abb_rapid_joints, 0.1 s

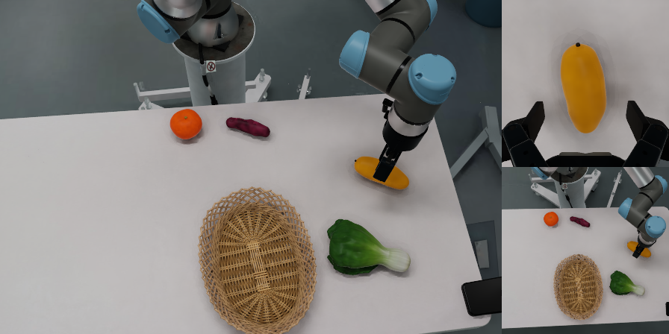R joints 165 -115 -98 -57 90 171, 281 558 64, 0 0 -100, -99 11 0, 87. Camera 850 452 970, -43 -16 -89, -38 92 2
MoveAbsJ [165.4,-115.1,-98.0,-57.5,89.7,171.2], vmax, fine, tool0;
g_MoveTo 87.5;

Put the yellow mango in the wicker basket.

MoveAbsJ [165.3,-116.5,-98.2,-55.9,89.7,167.4], vmax, fine, tool0;
g_MoveTo 87.6;
